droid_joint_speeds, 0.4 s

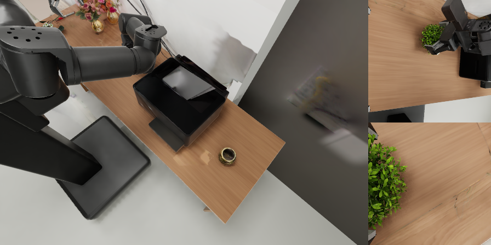R joints -70 -13 94 -81 -89 57 -22, 403 70 52, 16 27 -95, 87 -50 1, 106. L joints -25 110 -47 -130 46 4 -46, 285 289 258, 5 -59 -81, -100 -9 0, 107. Camera 12 -648 863, 33 27 -90, 69 -72 4

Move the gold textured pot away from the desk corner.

[-0.01, -0.05, -0.04, -0.08, -0.05, 0.04, -0.06, 0.00, 0.00, 0.00, 0.00, 0.00, 0.00, 0.00, 0.00, 0.00]
